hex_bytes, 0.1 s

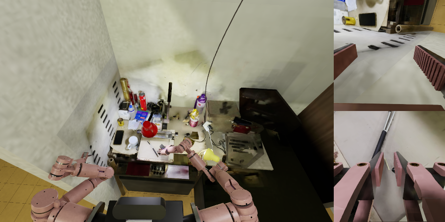R -37 1151 561, -44 82 36, 64 1 77, 16. L -512 1009 405, -1 83 55, 1 55 -83, 81. Camera 1186, 2 75 66, 100 -2 0

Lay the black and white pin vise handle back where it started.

8557DB8377827AE8D5B4E800800800800800800012
